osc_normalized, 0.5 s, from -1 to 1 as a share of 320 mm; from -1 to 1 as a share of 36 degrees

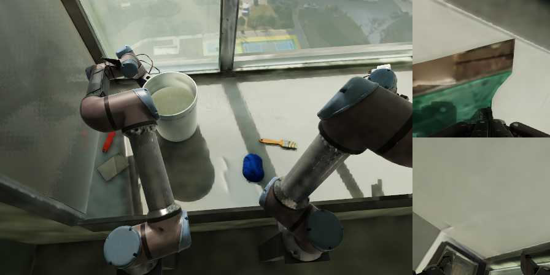R 496 -733 281, 29 -63 -72, 74 63 -25, 87. L 764 264 31, -30 -38 -87, 37 -89 26, 1. Camera -93 43 1121, 48 -2 -88, -7 -100 -2

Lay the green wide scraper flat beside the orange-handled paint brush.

[0.000, 0.000, 0.000, 0.000, 0.000, 0.000, -1.00, -0.004, 0.091, 0.002, 0.028, -0.185, -0.476, 1.00]
